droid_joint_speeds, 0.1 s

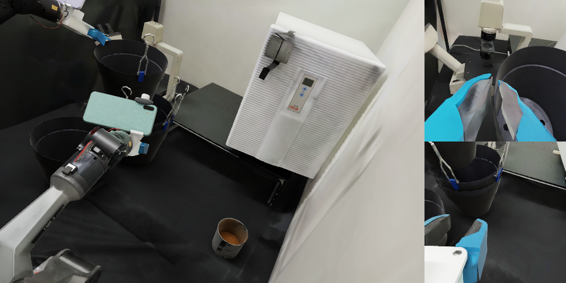R joints 9 45 -54 16 46 114, 295 -180 260, 82 27 -51, 36 -93 9, 42. L joints -28 100 -135 28 67 107, 510 127 417, 91 -11 -39, -4 -98 17, 1. Camera -262 -538 775, 81 21 -55, 42 -86 28

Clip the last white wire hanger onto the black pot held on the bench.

[0.00, 0.00, 0.00, 0.00, 0.00, -0.01, 0.67, -0.10, 0.06, -0.02, 0.08, -0.01, 0.01, 1.00]
